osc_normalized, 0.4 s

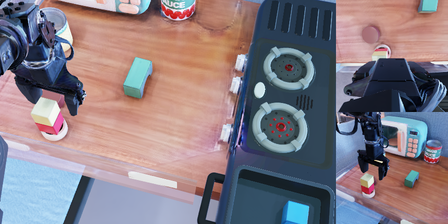R 254 93 105, -2 0 -100, -1 -100 0, 56. Camera 8 -146 611, 47 14 -87, 28 -96 0

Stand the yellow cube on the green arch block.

[-0.014, 0.065, -0.021, -0.002, -0.004, 0.001, -1.00]
